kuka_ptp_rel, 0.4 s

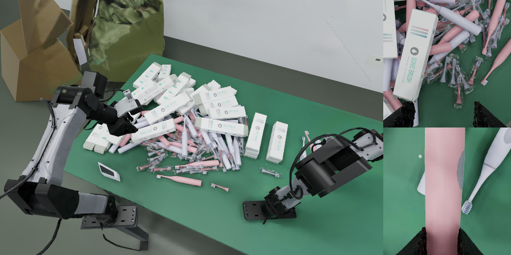R joints -66 87 64 -65 -11 -71, 137 -536 113, 19 5 -98, 9 -100 -4, 24. L joints -9 77 86 -80 26 51, 253 197 273, 22 -48 -85, -91 -42 1, 50. Camera -173 4 884, 56 -2 -83, -4 -100 0

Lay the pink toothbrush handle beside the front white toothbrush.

R: PTP_REL {A1 -6.41, A2 13.68, A3 3.16, A4 12.69, A5 0.79, A6 11.97}
R: GRIP(0.0)
L: GRIP(50.2)
